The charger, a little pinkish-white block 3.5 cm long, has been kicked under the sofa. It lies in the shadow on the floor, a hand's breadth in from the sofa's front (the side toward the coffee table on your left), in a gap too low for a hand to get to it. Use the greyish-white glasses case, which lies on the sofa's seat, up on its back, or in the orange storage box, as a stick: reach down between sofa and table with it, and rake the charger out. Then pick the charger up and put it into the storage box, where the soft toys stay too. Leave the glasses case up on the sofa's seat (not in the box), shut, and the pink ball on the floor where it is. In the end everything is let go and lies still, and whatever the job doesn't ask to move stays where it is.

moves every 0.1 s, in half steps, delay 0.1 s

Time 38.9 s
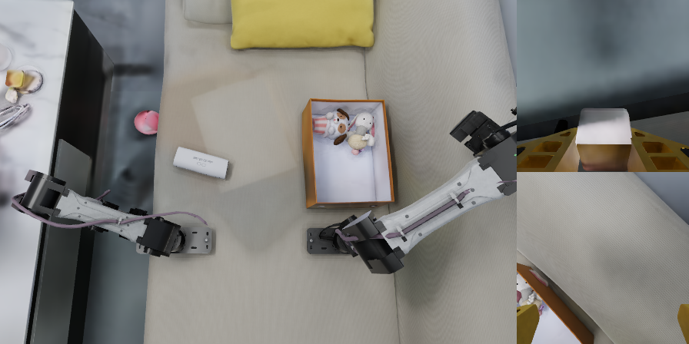C577 R618681304536584541575500434094 L406819274530595493530497595028

L470382587512512503500
L476380585512514503500
L480376585514514505500
L482376585516514505500
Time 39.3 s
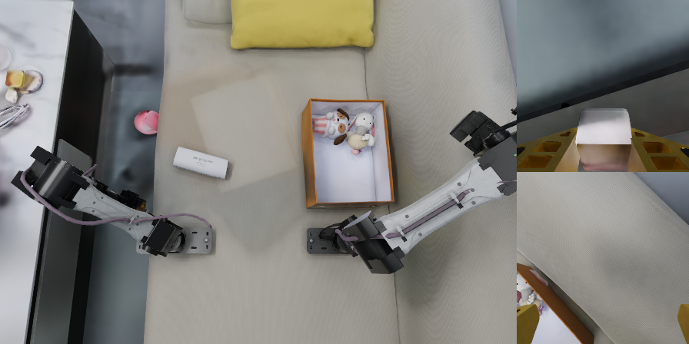C577 R618681304536584541575500434094 L407799284533594490541495591028

L482374589516514507500
L486372591518514507500
L492370590518514507500
L496368588518514507500
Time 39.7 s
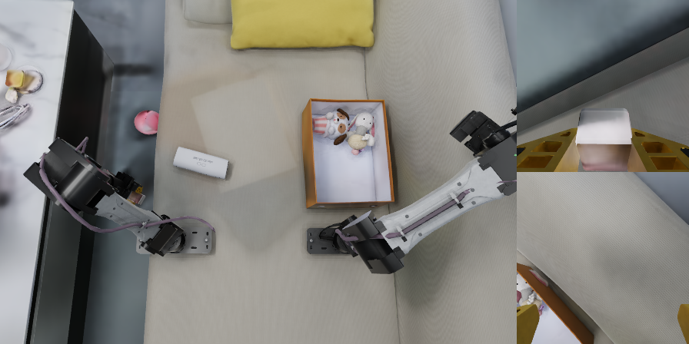C577 R618681304536584541575500434094 L409778293533594489551492586028

L510370586518516505500
L522370581518516505500
L543376574520518503500
L557380567520518503500
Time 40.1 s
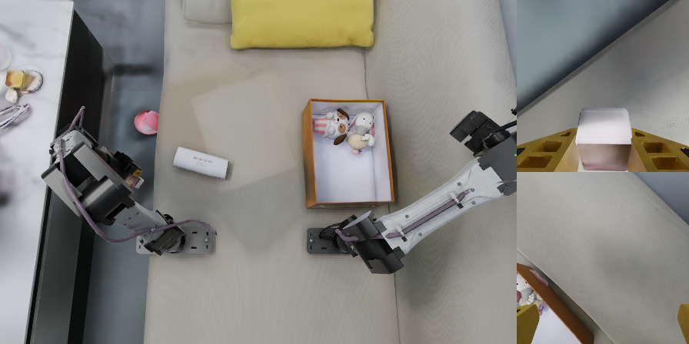C577 R618681304536584541575500434094 L414759302531594487562490578028

L567396557520516503500
L568412549518512501500
L570428539516508499500
L569436531516506499500
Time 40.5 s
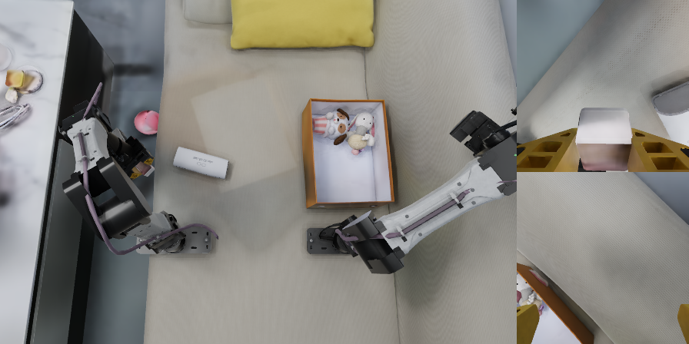C577 R618681304536584541575500434094 L427746306530595487571487569028

L573442527516506499500
L577446523514506497500
L583454514512504495500
L587458510510502496500
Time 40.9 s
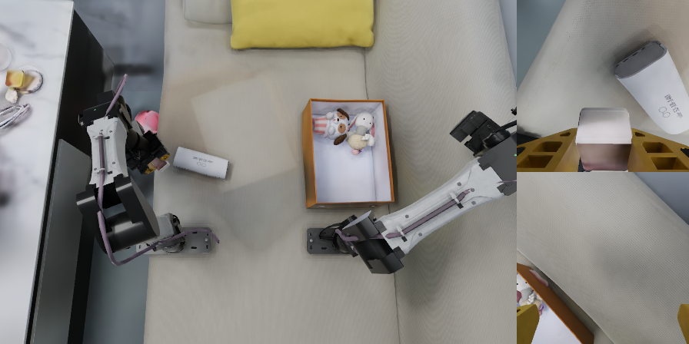C577 R618681304536584541575500434094 L439740307528595489578485561028

L588460506508502496500
L590464500506502494500
L590466498506502494500
L590466496506500492500
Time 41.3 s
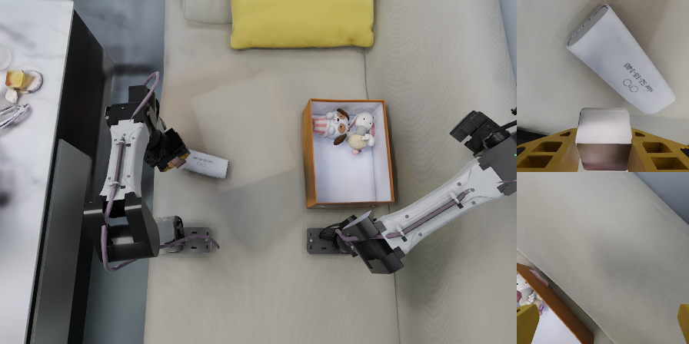C577 R618681304536584541575500434094 L453736307526596489582483554028

L590466496506500492500
L590466498504500492500
L592462498506500492500
L592458504508500492500
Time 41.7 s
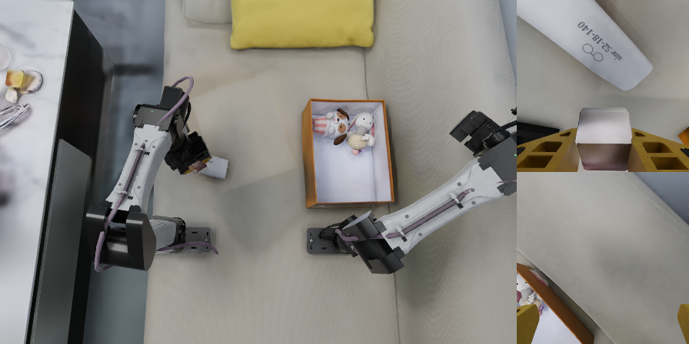C577 R618681304536584541575500434094 L466734303526596486586484548028

L595452510510500492500
L595452514512500491500
L597454512510502492500
L595460510506502492500
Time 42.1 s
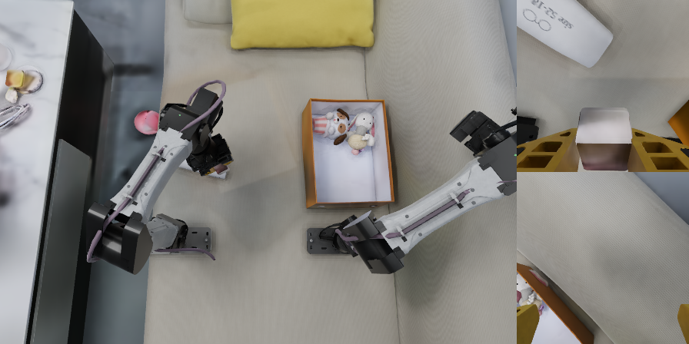C577 R618681304536584541575500434094 L480730302526596488589481542028

L594462508504502492500
L594462508506502492500
L596460508506502494500
L596460508506504494500
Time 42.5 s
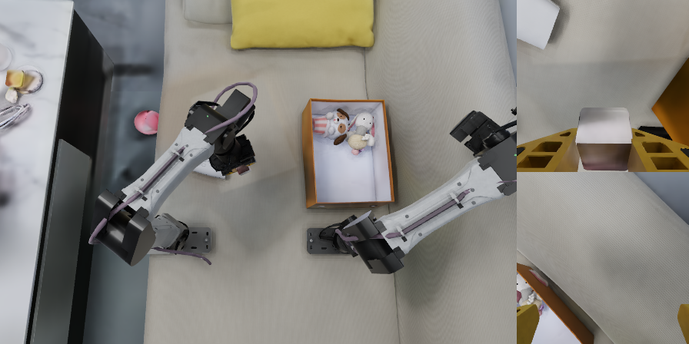C577 R618681304536584541575500434094 L494727301526596487591480535028

L596462508506504494500
L594464506506504494500
L594464504508504494500
L594466504508506494500
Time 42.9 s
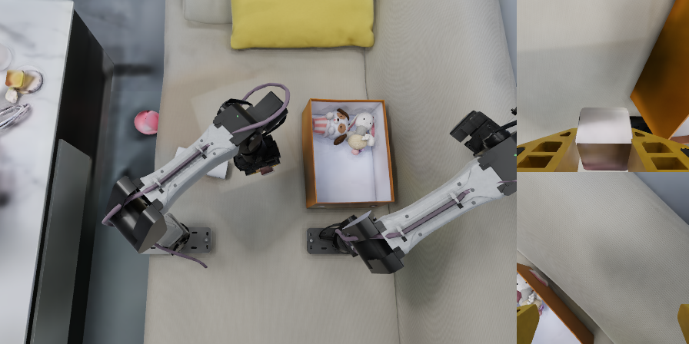C577 R618681304536584541575500434094 L509723300526596487593478529028

L596470504508506494500
L596474504506506496500
L596478502506508496500
L594480500506508496500
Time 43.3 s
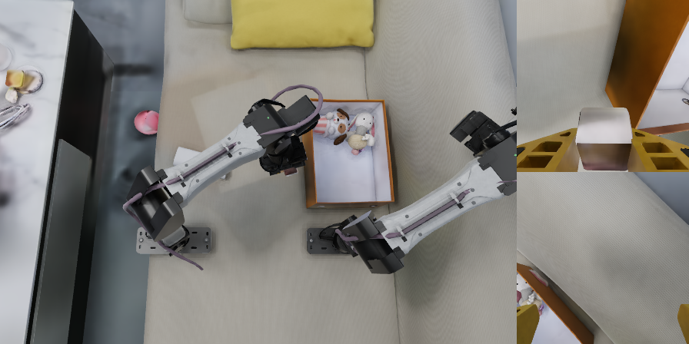C577 R618681304536584541575500434094 L524721299527595487595476522028

L592484498506508496500
L592488498506508496500
L592494498506508496500
L594498498504510496500
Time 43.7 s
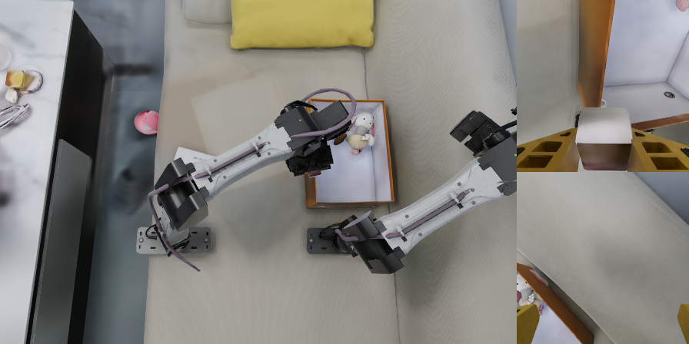C577 R618681304536584541575500434094 L538722298527596487596475515028

L592502496504510496500
L592506496506510496500
L586508496506510496500
L576508497504508496500
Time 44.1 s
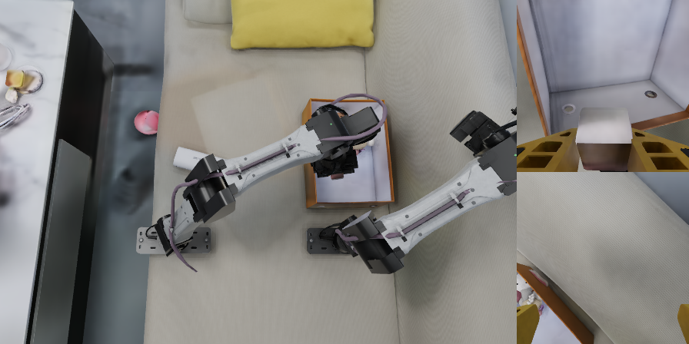C577 R618681304536584541575500434094 L552725297526596487596475508028

L562506499504506496500
L542498500504504496500
L536496498504504496500
L534496498504504496500
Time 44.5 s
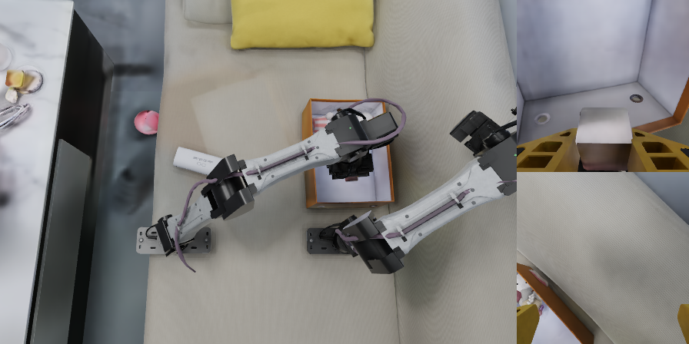C577 R618681304536584541575500434094 L559727297526596487597475505028

L536500498504504496500
L532502497502504496500
L528500497502504496500
L526498499502504496500
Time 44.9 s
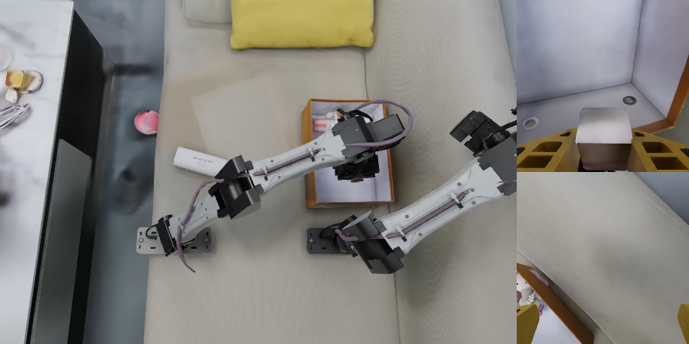C577 R618681304536584541575500434094 L563729296526596487597474503028

L528496497502504496500
L528498497502506496500
L524498497502506496500
L518496497502504496500
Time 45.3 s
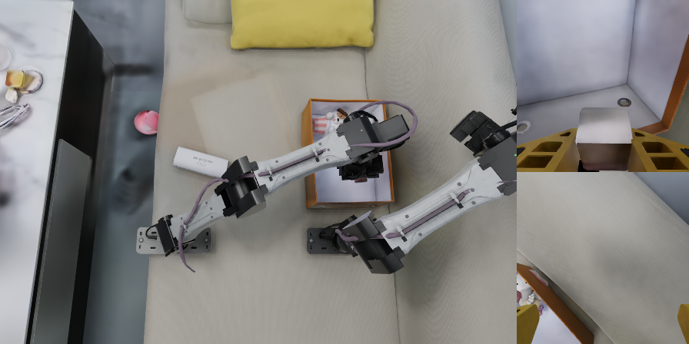C577 R618681304536584541575500434094 L565730296526596487597474502028

L512492497
L510492498
L510492498
L510492496
L510492498
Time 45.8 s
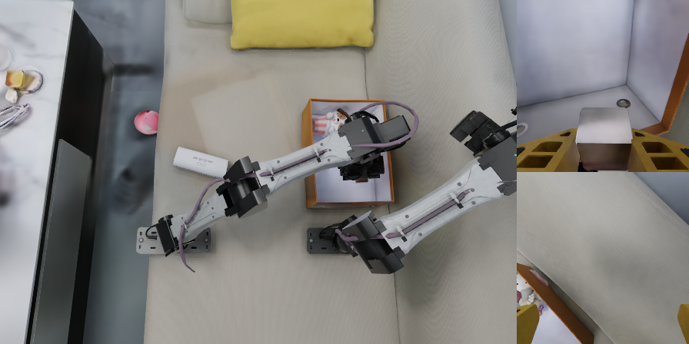C577 R618681304536584541575500434094 L566730296526596487596474502028

L508494498
L504498500
hold
L500504500
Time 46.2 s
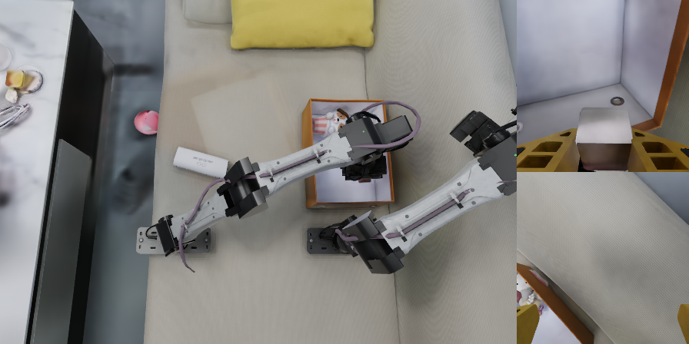C577 R618681304536584541575500434094 L567729296528595487596472501028

hold
hold
hold
hold
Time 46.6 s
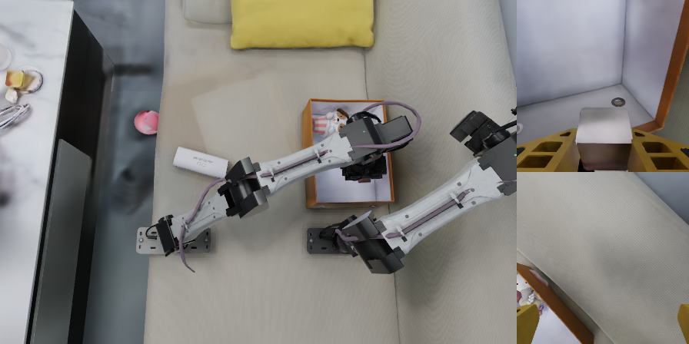C577 R618681304536584541575500434094 L567729296527595487596473501028

L496522500498500506500
L494546498497500512500
L490568498495500518500
L488580499493500522500
L486584499493500522500
L488580501493500518500
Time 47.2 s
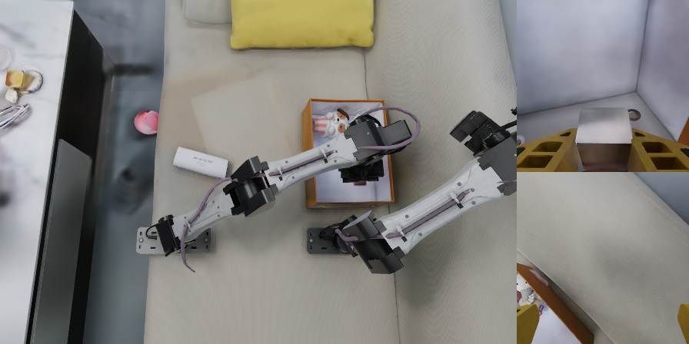C577 R618681304536584541575500434094 L566741296517597483598483502028

L490568502495500516500
L486560501495500516500
L490556502497500512500
L494532504498500506500
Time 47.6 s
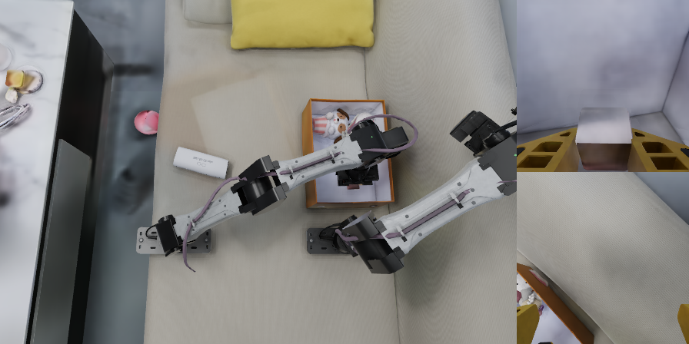C577 R618681304536584541575500434094 L564752295509597480600491502028

L492522504498498508500
L492526504496498510500
L494532504496498510500
L494530506498498508500
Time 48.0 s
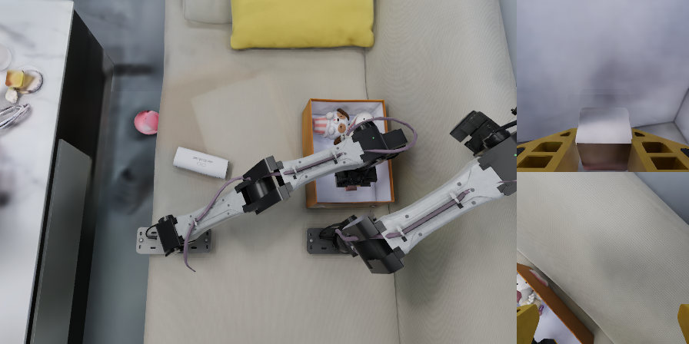C577 R618681304536584541575500434094 L564755295505597478600495501028

L496520506498498506500
L496514506
L498516506
L494518504
